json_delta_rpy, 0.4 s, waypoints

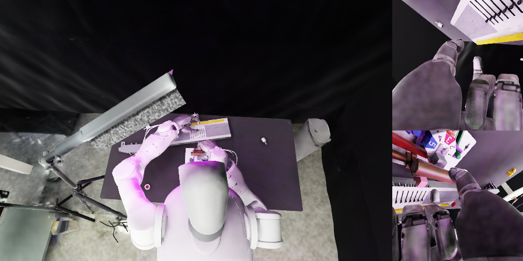R 392 17 111, 0 26 -96, -100 3 0, 36, tips -46 -73 199, -45 -119 200, -26 -79 97, -5 -80 91, 14 -85 82. L 555 32 114, -7 -70 -71, 99 -12 2, 31, tips -43 82 193, -43 122 194, -22 83 95, -3 85 90, 15 90 78. Camera 7 29 1301, 40 1 -91, 1 -100 -1

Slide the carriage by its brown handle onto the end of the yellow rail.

{"right": {"position": {"x": -1.7, "y": 5.1, "z": -17.3}, "rotation": {"roll": -0.6, "pitch": -0.5, "yaw": -0.5}, "grip": 0.40, "thumb": {"thumb_x": 0.3, "thumb_y": -0.8, "thumb_z": -0.2}, "index": {"index_x": 0.1, "index_y": 0.3, "index_z": -0.1}, "ring": {"ring_x": 0.0, "ring_y": 0.1, "ring_z": 0.1}}, "left": {"position": {"x": 0.2, "y": 0.1, "z": 0.1}, "rotation": {"roll": 0.0, "pitch": 0.0, "yaw": 0.1}, "grip": 0.34, "index": {"index_x": 0.1, "index_y": -0.3, "index_z": -0.1}, "middle": {"middle_x": 0.0, "middle_y": 0.1, "middle_z": -0.1}}}
